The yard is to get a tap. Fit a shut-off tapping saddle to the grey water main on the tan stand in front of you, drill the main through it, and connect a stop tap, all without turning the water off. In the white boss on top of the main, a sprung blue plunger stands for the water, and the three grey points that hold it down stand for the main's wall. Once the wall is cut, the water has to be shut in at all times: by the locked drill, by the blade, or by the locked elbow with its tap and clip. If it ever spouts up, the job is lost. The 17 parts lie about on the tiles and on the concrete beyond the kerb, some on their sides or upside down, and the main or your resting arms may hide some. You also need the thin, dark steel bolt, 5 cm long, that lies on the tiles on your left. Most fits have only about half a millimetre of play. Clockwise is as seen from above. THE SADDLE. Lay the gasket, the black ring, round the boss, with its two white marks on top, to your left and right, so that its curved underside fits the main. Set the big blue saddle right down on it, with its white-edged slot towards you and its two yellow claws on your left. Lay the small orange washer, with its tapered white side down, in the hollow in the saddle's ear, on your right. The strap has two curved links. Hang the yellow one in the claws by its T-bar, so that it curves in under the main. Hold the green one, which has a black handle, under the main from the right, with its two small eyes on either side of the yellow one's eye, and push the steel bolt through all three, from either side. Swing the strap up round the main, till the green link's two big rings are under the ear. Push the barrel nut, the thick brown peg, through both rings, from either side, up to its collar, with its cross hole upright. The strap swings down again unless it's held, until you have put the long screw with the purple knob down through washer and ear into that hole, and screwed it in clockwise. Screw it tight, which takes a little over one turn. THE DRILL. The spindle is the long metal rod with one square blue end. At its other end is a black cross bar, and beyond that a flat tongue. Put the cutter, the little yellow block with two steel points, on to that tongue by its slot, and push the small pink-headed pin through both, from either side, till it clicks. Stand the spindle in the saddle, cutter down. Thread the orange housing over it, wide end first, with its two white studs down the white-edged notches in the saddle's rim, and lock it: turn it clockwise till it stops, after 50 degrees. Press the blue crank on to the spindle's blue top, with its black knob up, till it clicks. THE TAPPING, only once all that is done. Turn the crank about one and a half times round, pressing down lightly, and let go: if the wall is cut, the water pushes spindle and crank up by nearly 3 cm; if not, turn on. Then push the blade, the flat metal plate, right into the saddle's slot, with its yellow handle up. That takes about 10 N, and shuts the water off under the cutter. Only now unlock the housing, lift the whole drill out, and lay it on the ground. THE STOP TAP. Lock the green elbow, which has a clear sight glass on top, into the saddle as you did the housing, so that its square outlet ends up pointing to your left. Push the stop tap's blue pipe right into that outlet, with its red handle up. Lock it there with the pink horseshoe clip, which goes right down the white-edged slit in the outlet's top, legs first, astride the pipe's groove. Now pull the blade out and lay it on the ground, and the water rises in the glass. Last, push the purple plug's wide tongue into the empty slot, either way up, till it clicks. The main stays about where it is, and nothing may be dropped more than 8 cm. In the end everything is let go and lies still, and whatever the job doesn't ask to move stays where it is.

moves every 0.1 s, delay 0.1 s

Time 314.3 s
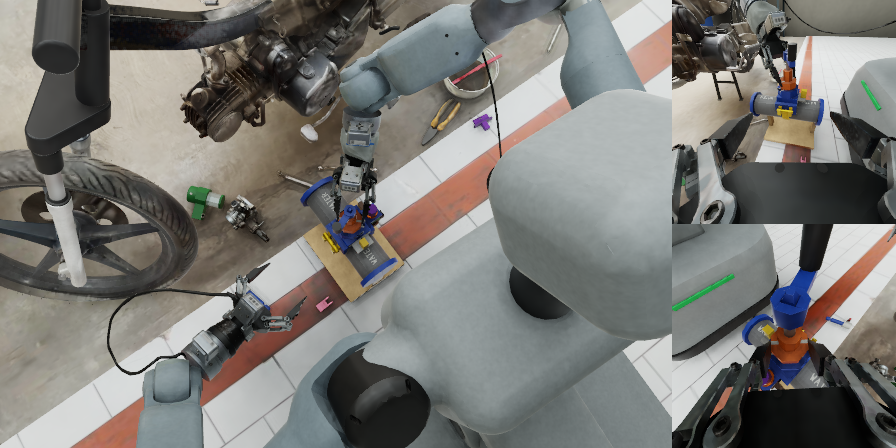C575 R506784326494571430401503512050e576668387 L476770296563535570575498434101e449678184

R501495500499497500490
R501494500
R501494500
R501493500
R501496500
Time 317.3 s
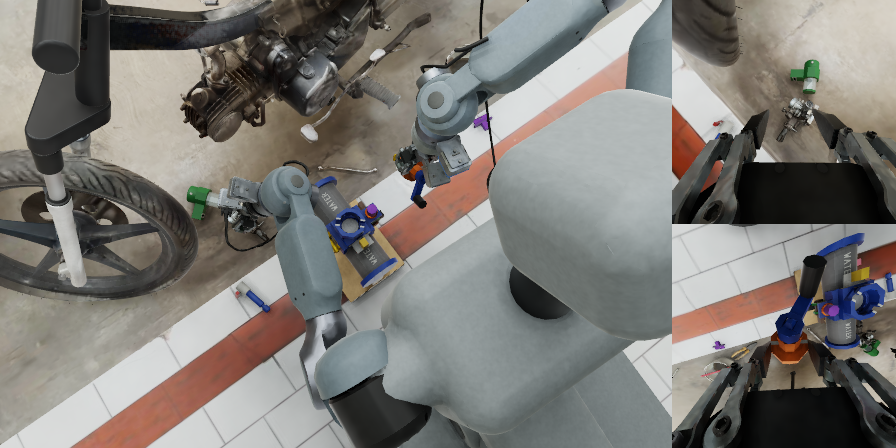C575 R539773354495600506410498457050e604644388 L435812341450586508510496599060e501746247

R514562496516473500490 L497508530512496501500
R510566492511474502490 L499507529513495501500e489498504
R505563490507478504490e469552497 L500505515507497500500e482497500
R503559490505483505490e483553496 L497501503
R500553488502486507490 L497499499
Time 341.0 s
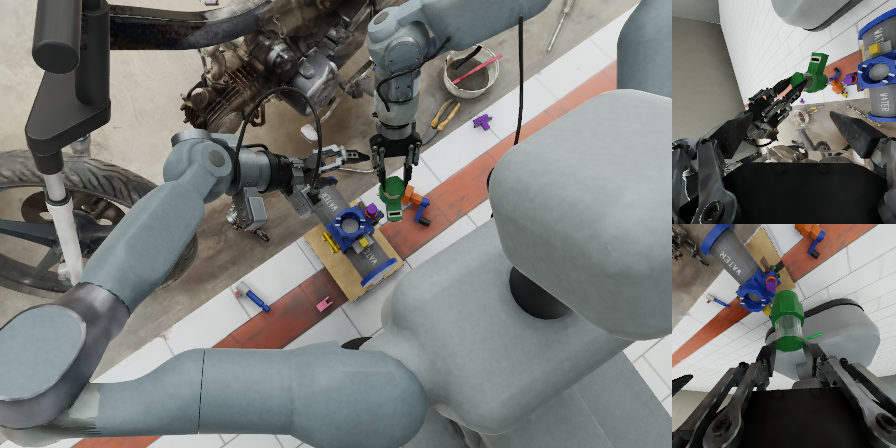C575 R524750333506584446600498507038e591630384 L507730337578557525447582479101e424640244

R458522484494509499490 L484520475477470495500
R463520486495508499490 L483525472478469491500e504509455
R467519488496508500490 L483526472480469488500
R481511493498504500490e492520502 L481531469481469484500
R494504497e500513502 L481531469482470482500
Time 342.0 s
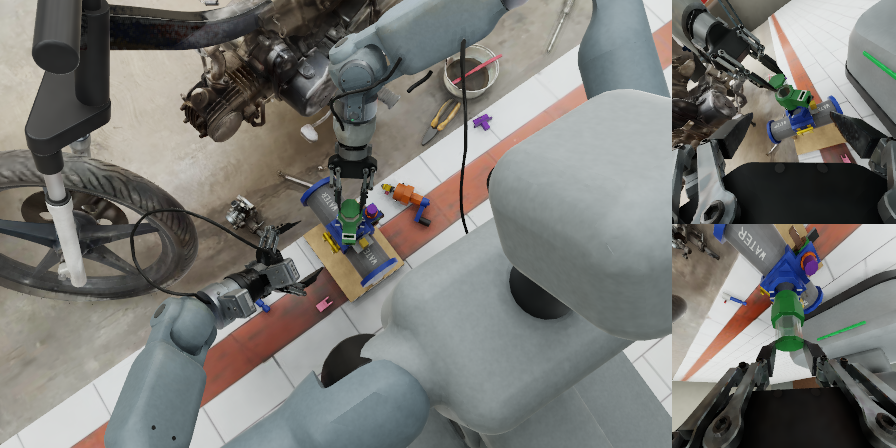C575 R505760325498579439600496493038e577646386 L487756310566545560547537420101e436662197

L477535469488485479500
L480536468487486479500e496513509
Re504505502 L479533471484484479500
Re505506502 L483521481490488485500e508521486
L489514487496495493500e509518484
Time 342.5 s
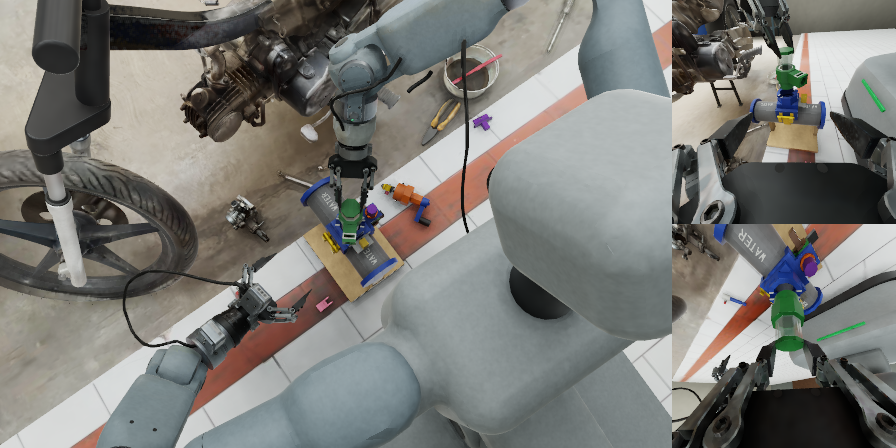C575 R505760325499579439600496493038e578646386 L478769299564536568573501431101e431661206

L494505495502498496500e509516485
L495503496502498498500e508511488
L495502496502498499500e506507490
L496502496
L497502497
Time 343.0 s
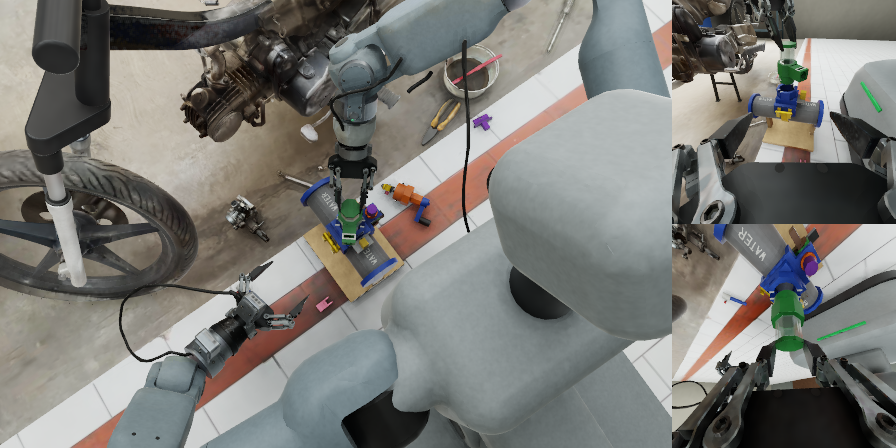C575 R505760325498579439600496493038e578647387 L477771297563533570575498433101e434666202

L498501499
Le498498503
Le497497505
Le497496505
Le497496505
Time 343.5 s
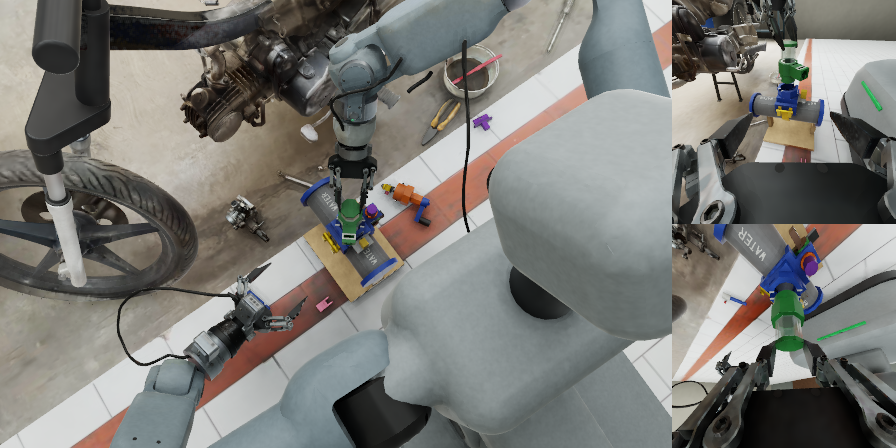C575 R505760325498579439600496493038e578647387 L476771296563533570575498434101e435667200

R500505500499501500490
R500509500498501500490
R500507501
R500506501498500500490
R499506500
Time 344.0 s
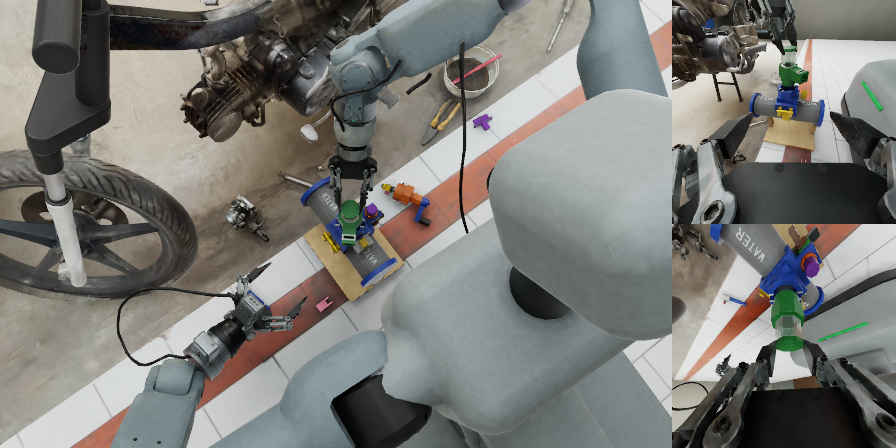C575 R505762325498578437600496492038e578650387 L476771296563532571575498434101e435667200

R500507499
R500506499
R500506499e502509501
R500506499e503509501
R500505499
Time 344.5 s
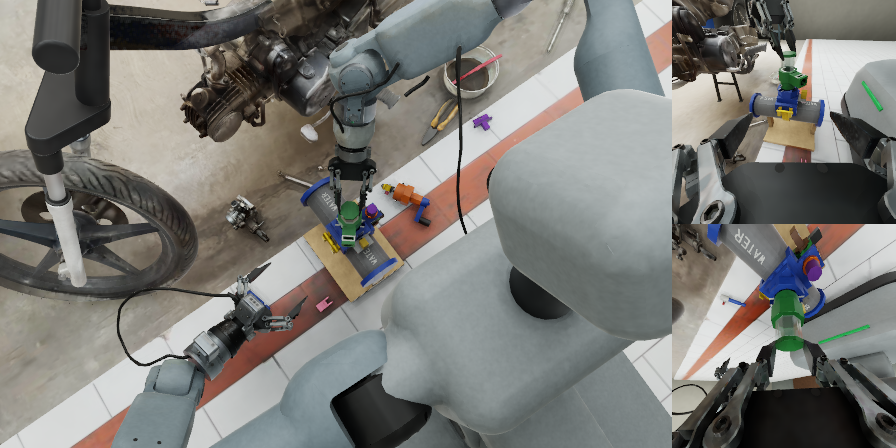C575 R505765325498577437600496493038e578653387 L476771296563532571575498434101e435667200

R500503500
hold
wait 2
R500504500
R500507499
R500509499
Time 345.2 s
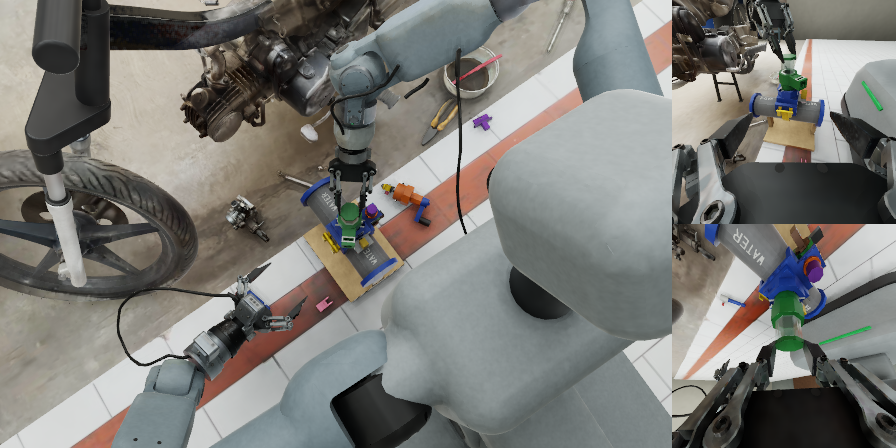C575 R505767325498577436600496492038e578655387 L476771296563532571575498434101e435667200

R500508499
R500506499
R500505499
R500506499e502509501
R500506499e503509501
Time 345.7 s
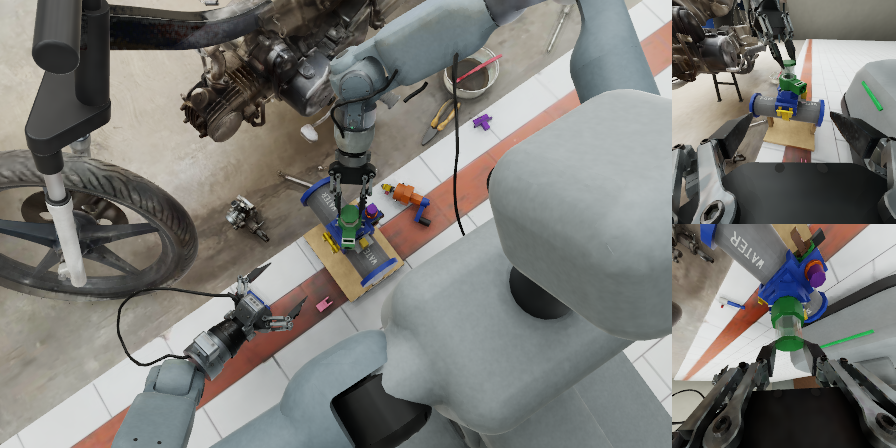C575 R505771325498577436600496492038e578657387 L476771296563532571575498434101e435667200

R500503499
R500502500
R500502500
R500502500
R500502500
R500502499
R500502499
R500502500
R500502500
R500502500
R500502500
R500502499
R500502499
R499502500500508500490
R499501500501516500490
R499501500501519500490
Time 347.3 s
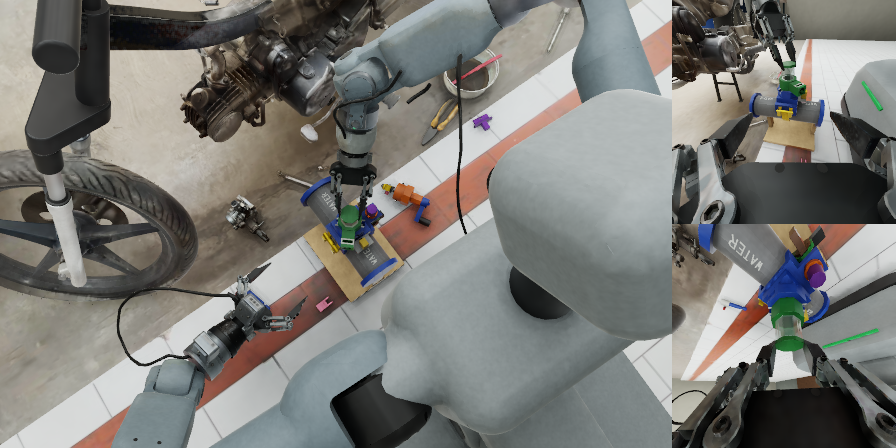C575 R505771325494577437599496485038e581659388 L476771296563532571575498434101e435667200

R499501500501518500490
R499501500501518500490
R499501500501518499490
R499501500500519499490
R499501501501519500490
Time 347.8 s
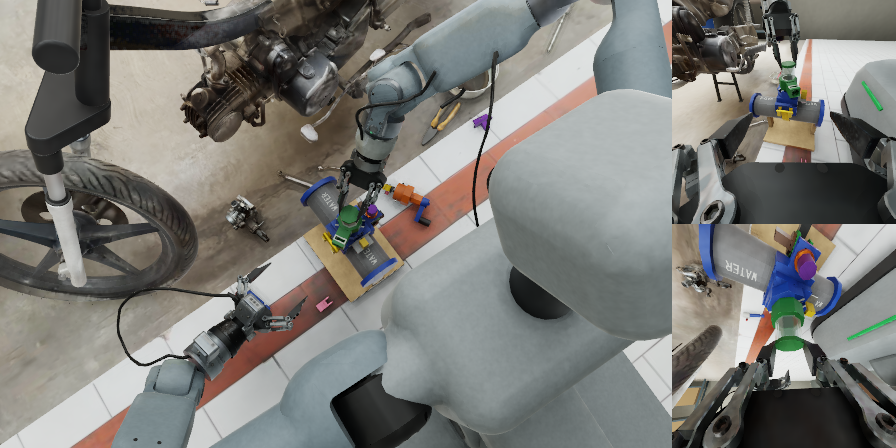C575 R504771325474578443588495453038e594659390 L476771296563532571575498434101e435667200

R499501500501518500490
R499501500501518500490
R499501501501518500490e524515498
R499501501501518499490e523516497
R499501501500519499490
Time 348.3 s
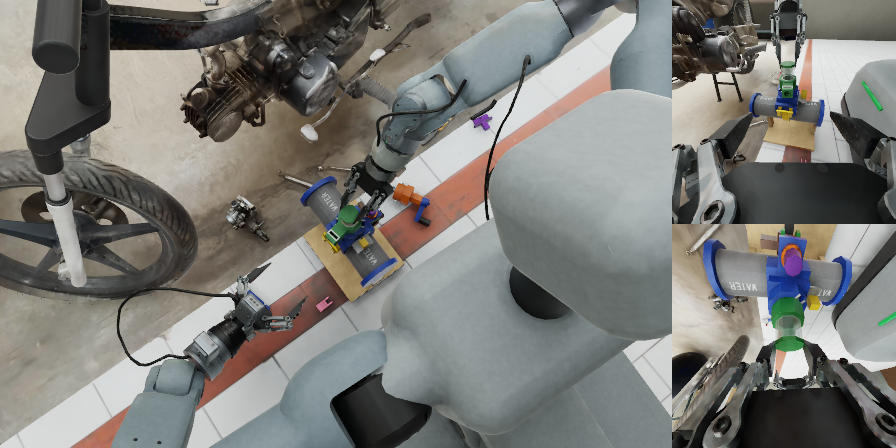C575 R503771326457579455568496427038e606663389 L476771296563532571575498434101e435667200

R499501501500519500490
R500501500500511500490
R500501500500503500490
hold
hold
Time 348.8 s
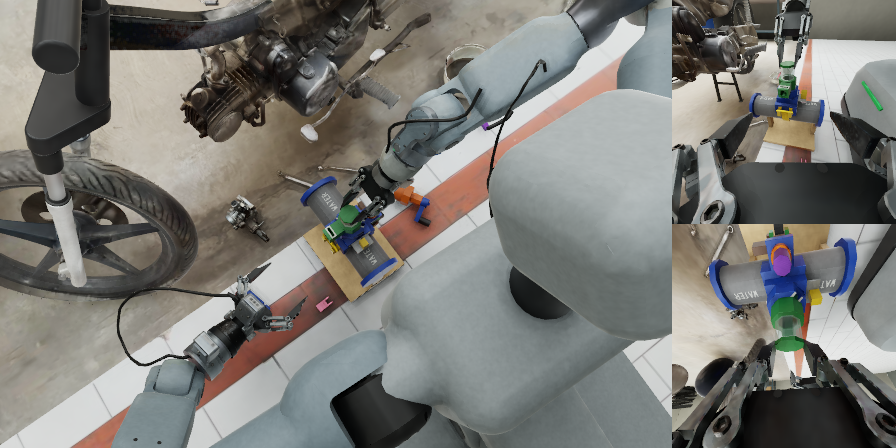C575 R503771326450579465553496415039e612668388 L476771296563532571575498434101e435667200

R500501500500500500522
R500501500500500500522
R500501501500500500520
R500500500500500500507
hold
hold
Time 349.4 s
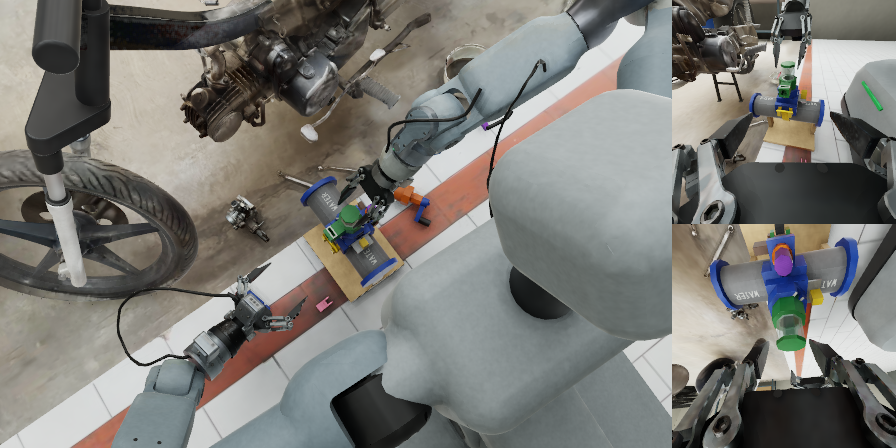C575 R503771327449579465553496415060e613668388 L476771296563532571575498434101e435668200

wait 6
R507491504 L488521498495506513460
R513481508 L475543497489511527460
R512479506497505497500 L466544505496515532460
R509482501493510495500 L469541507502521530477
R505486496490514494480 L472543507506523527490
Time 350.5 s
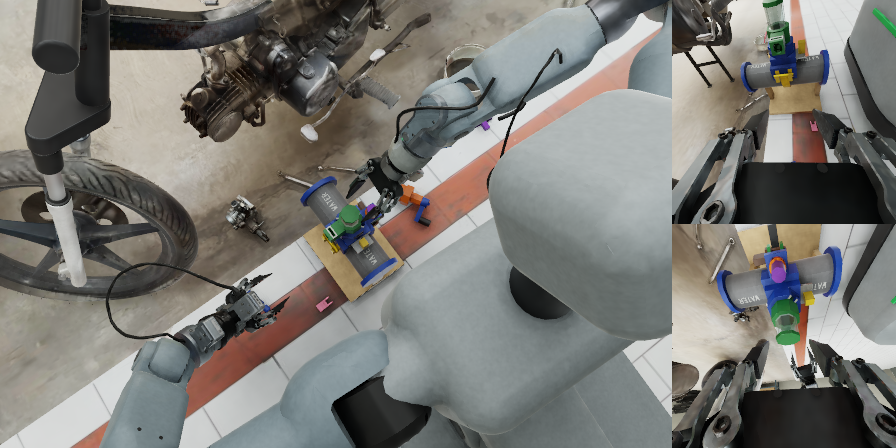C575 R507766328451579464548490413060e619664387 L468788294558561554557516420057e435670201

R503491495489516493480 L471542507508524525500
R502493492488517492486 L471543505510526523500e506540508
R502494493487518491500e502500499 L470542505512527521500e508541509
R503495493487518491500e501497500 L471542502512525518500
R503496495488518491500 L472541498510525516500
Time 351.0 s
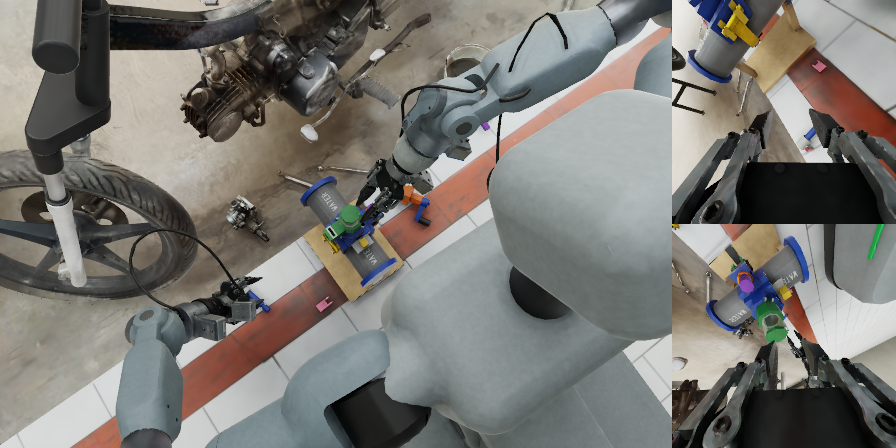C575 R509762326451579462515465408041e623666386 L455811295551577538499545411051e436687206

R503496494488517491500 L473536499509524513500
R502496494487518492500 L474535495507524512500
R502498494487518492500 L475536492505523512500
R503499495488518491500 L477535494506522511500
R503499495487518491500 L485520498504512506500
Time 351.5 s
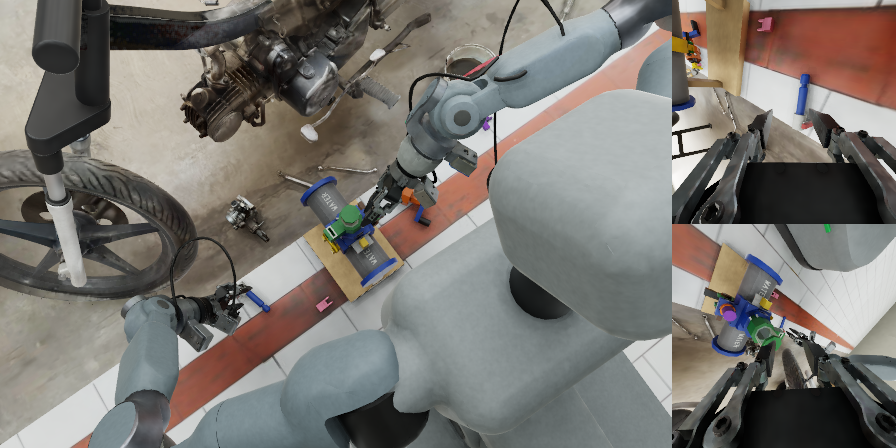C575 R511761323452578460478445420041e625667385 L443830293547584529450552431051e433695220

R503500495486519491500 L492506499e495496512
R504503495485522490500 L497500499e493491509
R504503494484523489500 L498499497
R506505493482525487500 L498499497
R506506494481527486500
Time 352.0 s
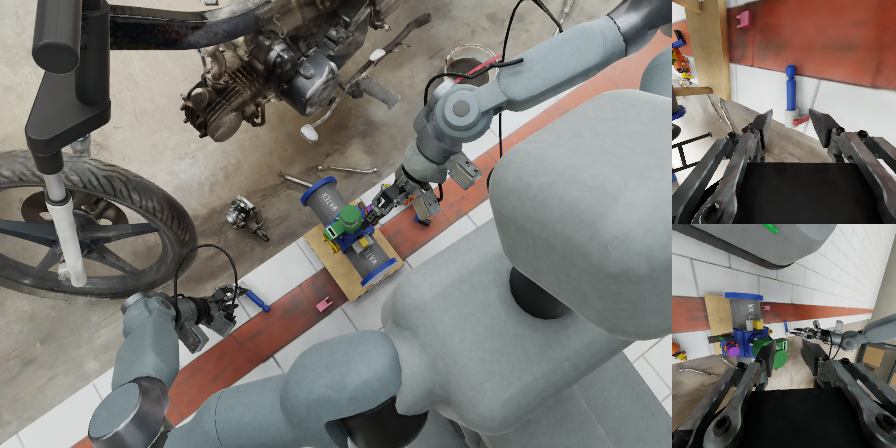C575 R514761319451576457440435454041e628670383 L441833293546585527444551435051e432696226

R507509494481528486500
R506510493481527486500e514518491 Le495493508
R506512493481526487500e514520490 Le494492509
R505512494482526488500 L499500498
R506514496483524488500
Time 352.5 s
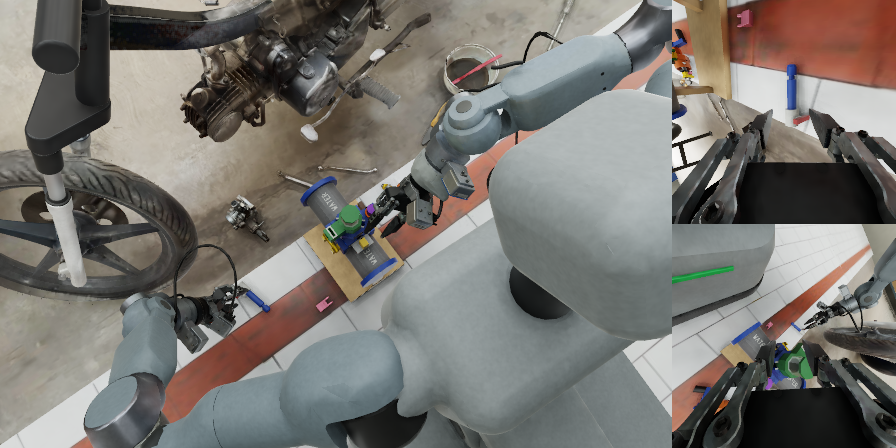C575 R517766316449573456415448513041e634677380 L440833293546584528444552435051e431694228

R506513495484523488500
R505515497484523488500
R505515496484522488500 Le496495508
R505517497485522489500e511518488 Le495494509
R505517497486522489500e512519486 L500501498
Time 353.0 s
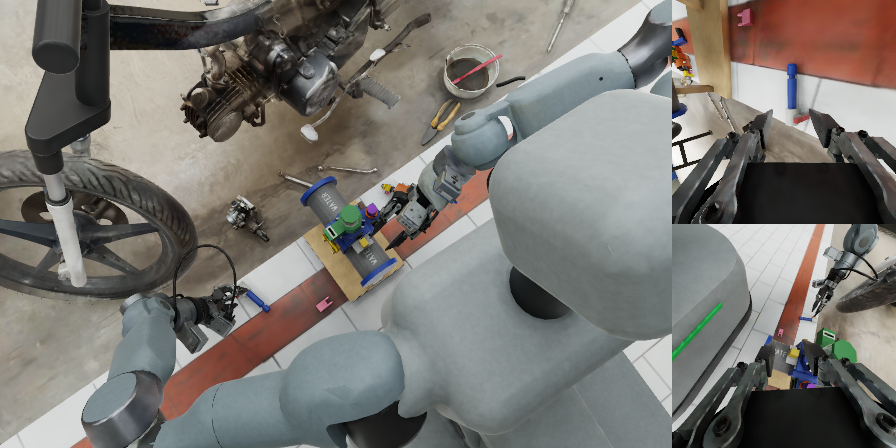C575 R520773313446571456422478559041e638683376 L440833293546584528444552435051e430693229

R505518496486521489500
R504516496487519491500
R503511499493510495500
R502505501498503498500 Le498498506
R500501503 Le498497505
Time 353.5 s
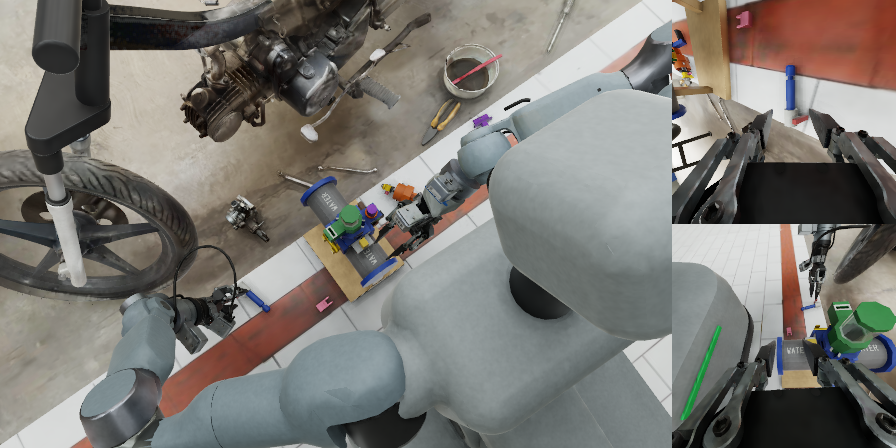C575 R522779310444571457441502581041e642689372 L440833293546584528444552435051e429692230

R500501502
R500501502
R500501502
R500501502
R500501502
R500501502
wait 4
L503507502500500499474
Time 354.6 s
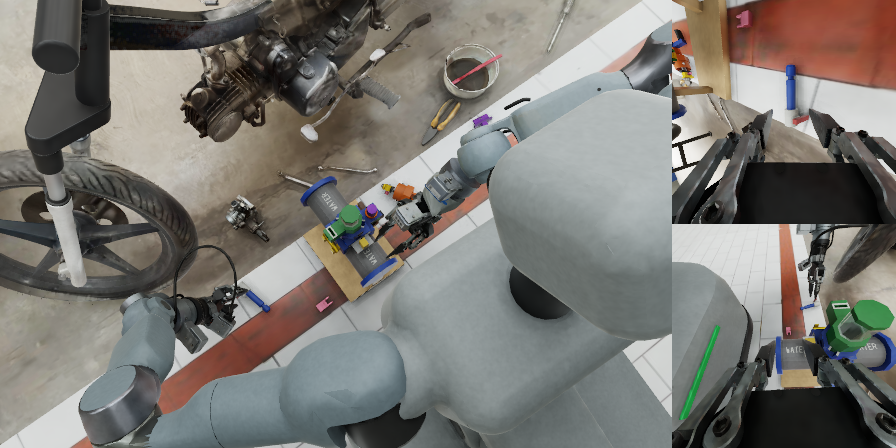C575 R522779311444571457441502581041e642689371 L440833293546585528444552435051e429692232

L506513503500500499474
L507516502500500499482
L505513500499500499495
L502509499
L502506499e499500510
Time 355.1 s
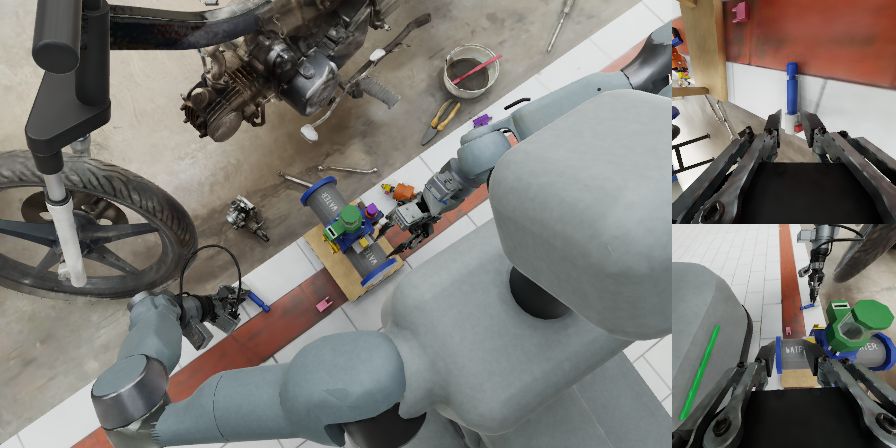C575 R522780311444571457441502581041e642689371 L443838295547584528445553436026e430696235

L503506499e499499510
L502506499
L502506501
L502506501
L503504499
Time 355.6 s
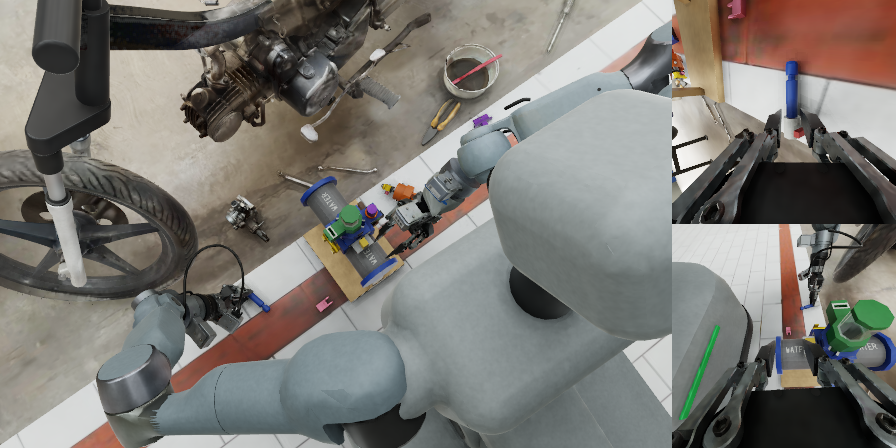C575 R522780311444571457441502581041e642689371 L444841295547584527445552435026e430697239

L502502499
L501503499e498498507
L501502499500500500474e498497507
L500501498500500500474
L499500499500500500484
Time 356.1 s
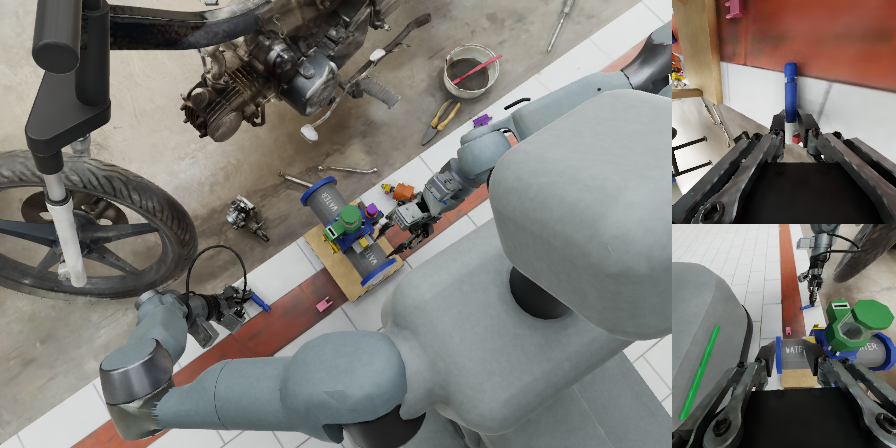C575 R522780311444571457441502581041e643689371 L445842295547584528445553435016e430697241

L500500498500500500485
L500500498500500500485
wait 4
R511496516497503505540 L499489498
R522491532495506510540 L497478497
R533494547494508512540 L495467498497497501490
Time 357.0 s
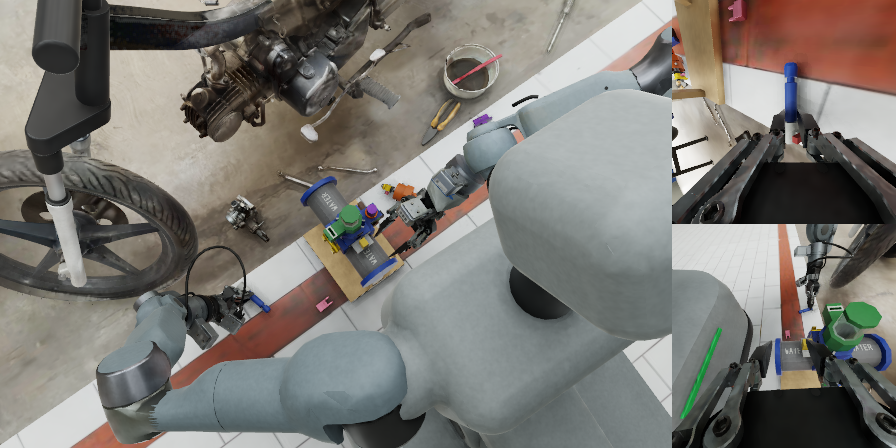C575 R524777314439566456443502582061e647686369 L444840294547584528445553435016e429695239

R535492548492508513531 L497462499495495501490
R537494551492510512519 L510457506487486502490
R535494550493510512509 L519456510479478503490
R532495544494508510500 L533451513475475501490e495472491
R530496540495507509500 L536449512473474500490e495479499
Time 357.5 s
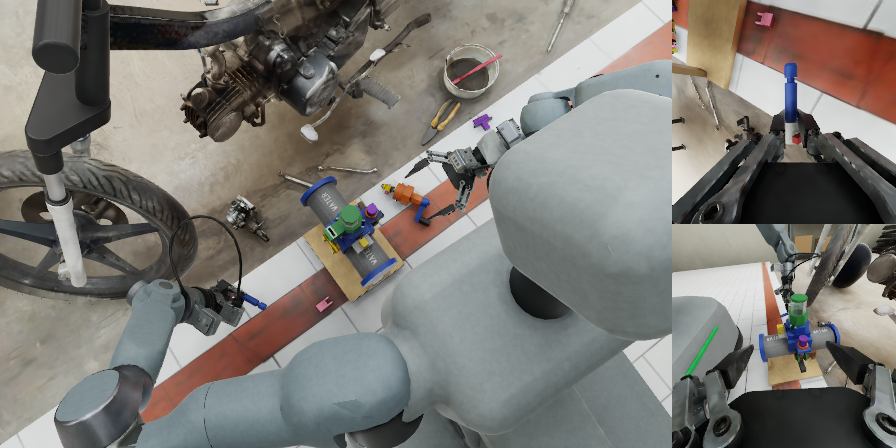C575 R539771338419542460456502590101e662674360 L444824293537591517462532413016e426681230

R517499522497504505500e506501493 L538451508471474499490
R508504507e504503495 L537454509472475498490
L535458512474478497490
L533462511475479496490
L532466510474479497490
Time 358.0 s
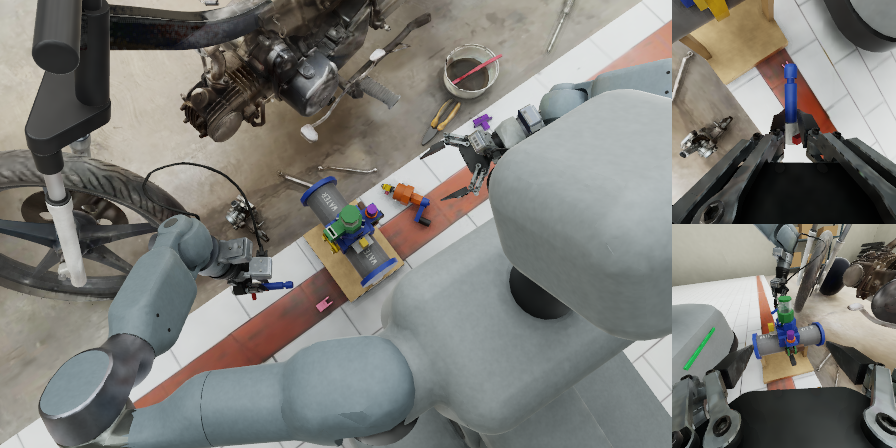C575 R545770346414535462461503592101e664673357 L461802295539591486508481402016e424676237

L531468510472479497490
L529472510473481497490e503510536
L526476509474482498490e504508536
L522481512478484499490
L516485514481488500490
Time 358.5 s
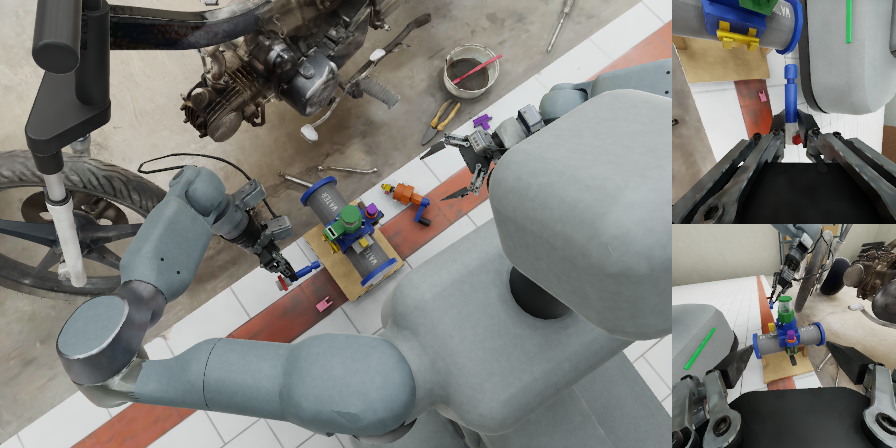C575 R545770346414535462461503592101e664673357 L478787298554574461537437431016e425680254

L504491521490493500490
L494495527498497501490e503490527
L493497518e501488517
L494500506
hold
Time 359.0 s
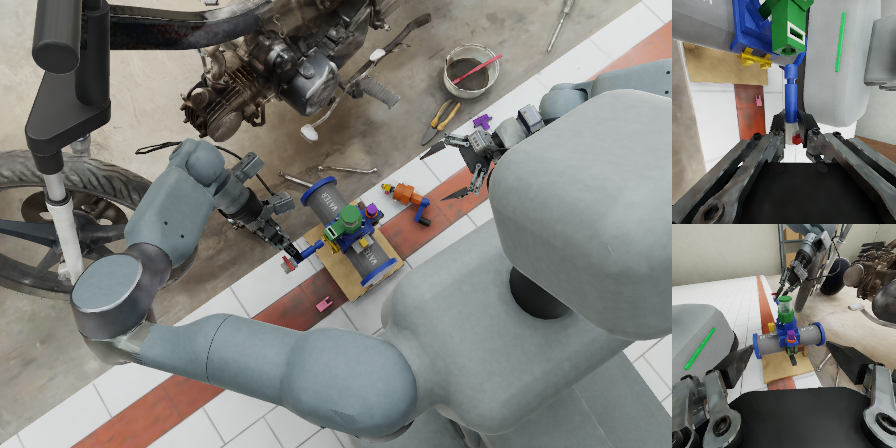C575 R545770346414535462461503592101e664673357 L479783306558569457543430443016e426679266

hold
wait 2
L503499504
L506499506
L505499505
L504499505e502487515
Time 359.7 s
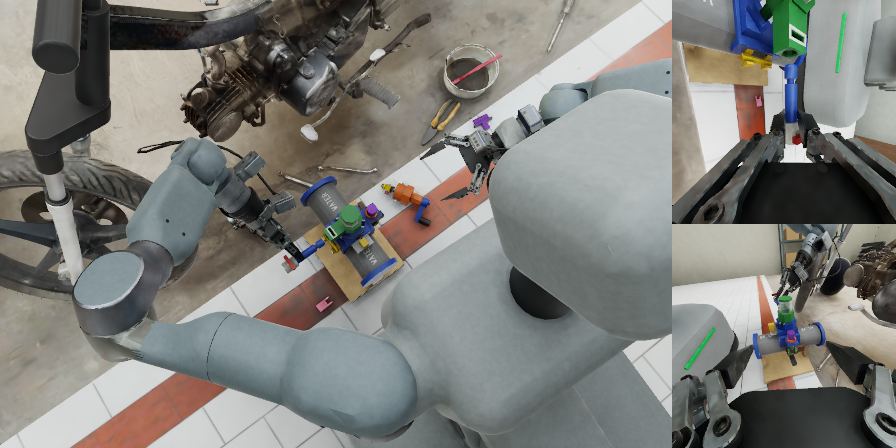C575 R545770346414535462461503592101e664673357 L480783307558569457543429444016e427678268

L504499506e502484518
L499500503500502501490
L500500502
L503500503
L505500503e503487515
